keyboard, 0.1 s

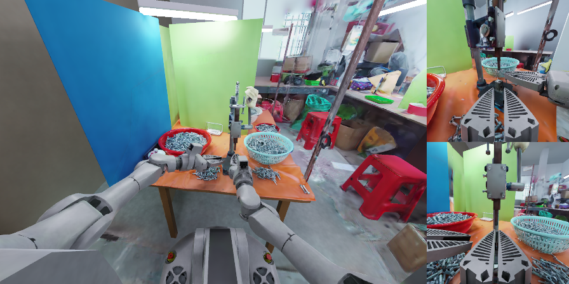R 121 489 693, -1 8 100, 100 -2 1, 6. L 39 506 685, 81 30 50, 52 0 -85, 25. Base. Camera 594, 0 50 87, 100 0 0

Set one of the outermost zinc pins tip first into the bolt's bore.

R> r1 w1 x5
